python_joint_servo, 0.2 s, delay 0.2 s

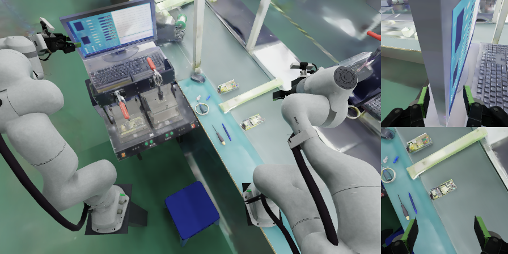R joints -4 -62 -8 -161 -3 125 -6, 346 -444 376, 45 1 -89, -2 -100 -2, 88. L joints 29 23 -1 -93 -74 116 114, 738 558 365, 66 -63 -41, -71 -70 -8, 57. Camera -179 0 1113, 47 -3 -88, -3 -100 1
right.servo_j([-0.072, -1.082, -0.131, -2.813, -0.046, 2.189, -0.108])
right.gripper.move(0.088)
left.servo_j([0.500, 0.402, -0.013, -1.630, -1.289, 2.030, 1.996])
left.gripper.move(0.057)

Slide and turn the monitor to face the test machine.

left.servo_j([0.551, 0.391, 0.017, -1.592, -1.260, 1.945, 1.968])
left.gripper.move(0.087)
